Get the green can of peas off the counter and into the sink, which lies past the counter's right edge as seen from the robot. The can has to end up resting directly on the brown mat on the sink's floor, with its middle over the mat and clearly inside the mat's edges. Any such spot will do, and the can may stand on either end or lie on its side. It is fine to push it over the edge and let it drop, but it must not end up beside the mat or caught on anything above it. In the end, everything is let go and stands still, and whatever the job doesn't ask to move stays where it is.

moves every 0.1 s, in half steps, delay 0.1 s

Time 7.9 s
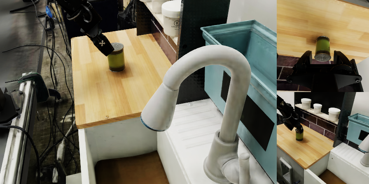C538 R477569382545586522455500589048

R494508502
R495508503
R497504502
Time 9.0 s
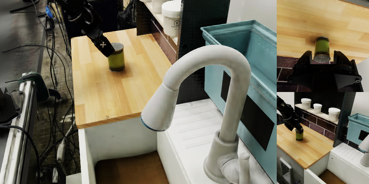C538 R478572383544587522455500589048

R514512500
R517508503
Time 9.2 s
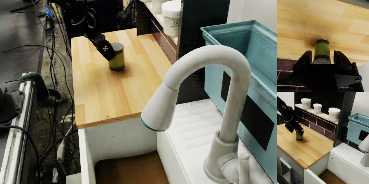C538 R478573383544587522455500589048

R514510502
R511506502
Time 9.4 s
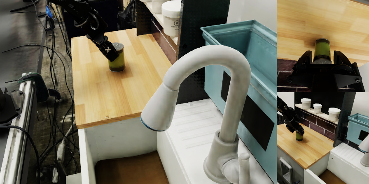C538 R480574384544587522455500589048

R514506502
R514506502
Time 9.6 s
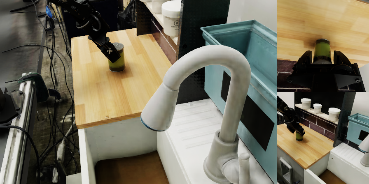C538 R480575384544587522455500589048

R513506501
R509502499500502497494
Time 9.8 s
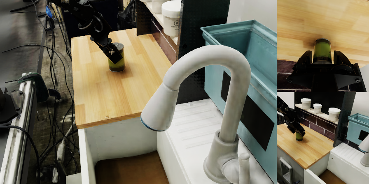C538 R481576384544587522455500589048

R506498498500502497494
R503498498500502500488
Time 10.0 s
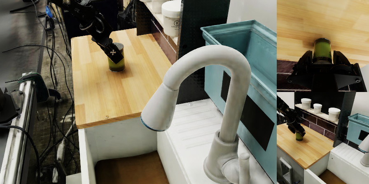C538 R482576385544587522455500589044

R503498498500500500488
R503498498500500500488
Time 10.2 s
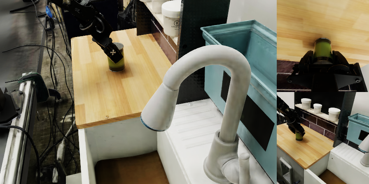C538 R482576385545587522456500590041

R503498498499500498494
R502500499498500501494
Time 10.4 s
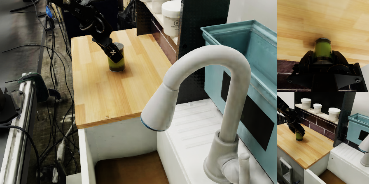C538 R482576384545587522456500590040

R503498500500500500494
R501500502500500500504
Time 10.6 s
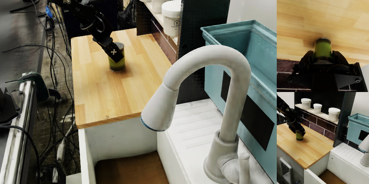C538 R482575385545586522456500590040

hold
hold
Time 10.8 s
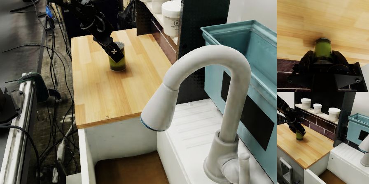C538 R482576385545586522456500590040

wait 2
R496478491500502500500
R492456481500506500500
R497452458500514497500
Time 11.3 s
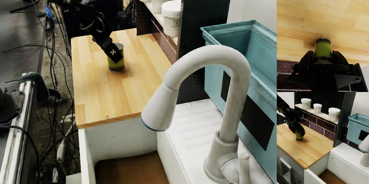C538 R481573383543588521457500590040

R505460438502522496500
R505472438502522499500
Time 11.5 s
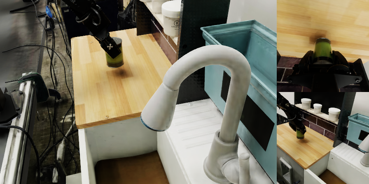C538 R482570379546587519461500592040

R506484435500526500500
R508492428500528500500
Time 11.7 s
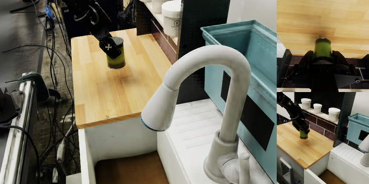C538 R483567373548586516469500595040

R506496432500526500500
R505498431500526500500
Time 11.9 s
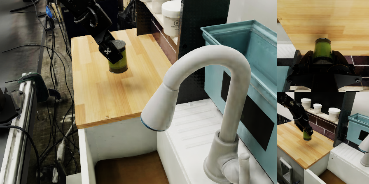C538 R485566366550586511478500598040

R505498428500528500500
R506500432500526500500
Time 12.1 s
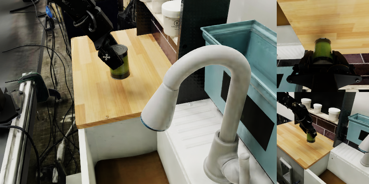C538 R486566358551586506490500599040

R506500432498526501500
R505502428498528501500
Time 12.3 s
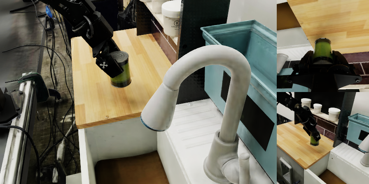C538 R487566353552586502496500600040

R505502431500526500500
R508504431501526502500
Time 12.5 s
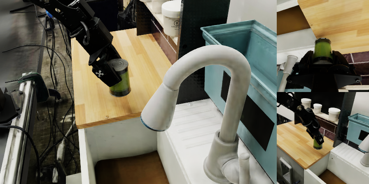C538 R487566345551586496508500600040

R513504428500526500500
R511506426500526500500
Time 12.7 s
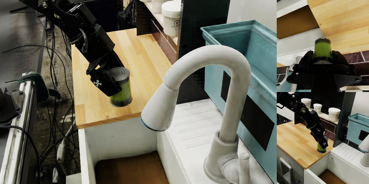C538 R488566340550586493514500599040

R510526434501522502500
R513544442500518500500
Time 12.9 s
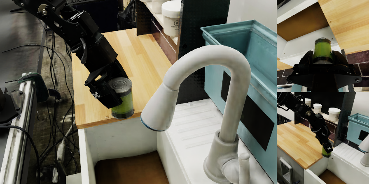C538 R489568333549587489522500597041

R513550449500516500500
R512558462500512503500
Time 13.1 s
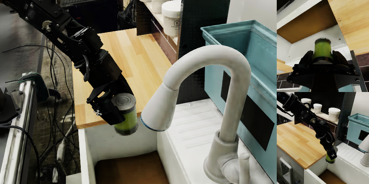C538 R490572327548587486528500596041

R512564472500508500500
R512570479
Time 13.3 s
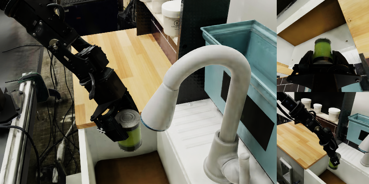C538 R492578324548586484532500595041

R504544488
R503546493
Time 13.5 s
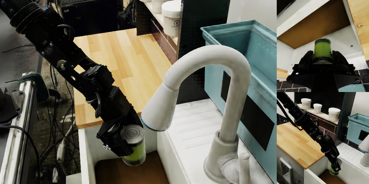C538 R492586322546587484533500595041

R513558494
R509572496500502503500
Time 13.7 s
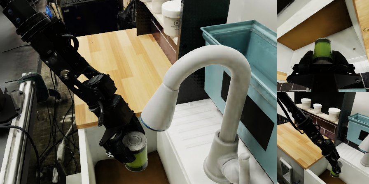C538 R494588321548586483533500595041

R505548497
R503538498
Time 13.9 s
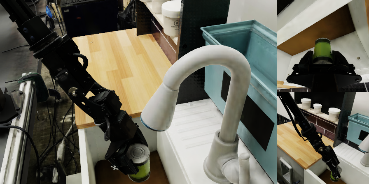C538 R494595321547587484533500594041

R508536497
R503540498
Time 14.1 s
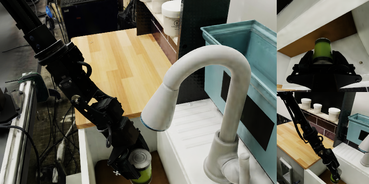C538 R495599321547587484533500595041

R504532499
R506524498
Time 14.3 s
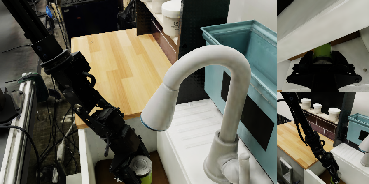C538 R495602320546587483534500594040

R504512499
R503510500
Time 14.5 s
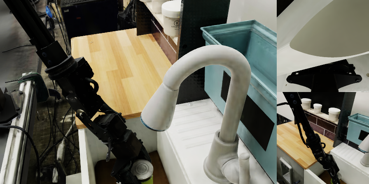C538 R495605320546587483534500594041

R504510499
R504514499
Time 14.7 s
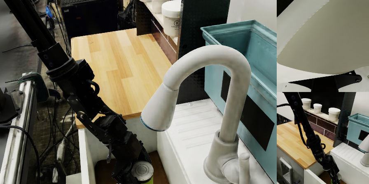C538 R496606320546587483534500594041

R506514501
R504514499
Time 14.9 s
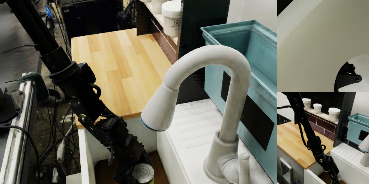C538 R496607320546587483534500594041

R506508501
R501504502
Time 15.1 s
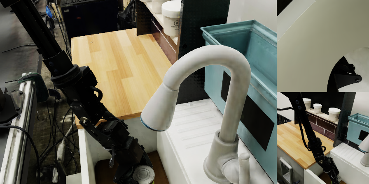C538 R496609320546587483534500594041

hold
R504498499
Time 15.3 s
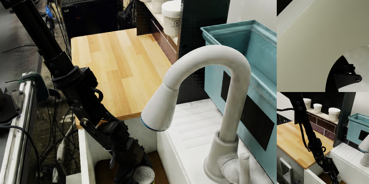C538 R496609320546587483534500594041

hold
hold
R501500502500500500514
